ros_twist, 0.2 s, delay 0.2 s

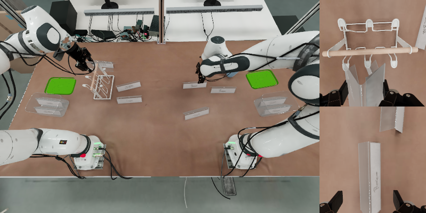R 494 -271 103, 0 0 -100, -100 -6 0, 88. L 475 470 275, -2 -19 -98, 100 -5 -1, 61. Camera -53 22 936, 35 1 -94, -1 -100 -1

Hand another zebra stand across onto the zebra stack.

right_twist: {linear: {x: 0.002, y: -0.001, z: -0.001}, angular: {x: 0.00, y: 0.00, z: 0.00}}
right_gripper: {position: 0.089}
left_twist: {linear: {x: -0.030, y: 0.146, z: 0.001}, angular: {x: 0.00, y: 0.03, z: -0.05}}
left_gripper: {position: 0.021}
